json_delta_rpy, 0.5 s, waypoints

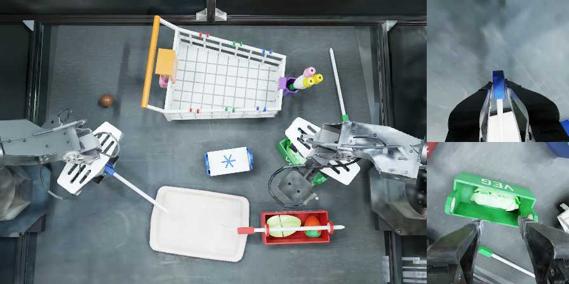R 75 -209 104, -3 4 -100, 67 75 1, 40. L 48 229 64, -12 0 -99, 82 -57 -10, 13. Camera 0 1 862, 14 -1 -99, 0 -100 1

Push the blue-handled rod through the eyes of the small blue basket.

{"right": {"position": {"x": 1.4, "y": 39.1, "z": 1.2}, "rotation": {"roll": 9.7, "pitch": 8.6, "yaw": -19.2}, "grip": 0.36}, "left": {"position": {"x": -11.1, "y": -6.3, "z": 3.9}, "rotation": {"roll": 5.3, "pitch": 6.2, "yaw": 22.8}, "grip": 0.00}}
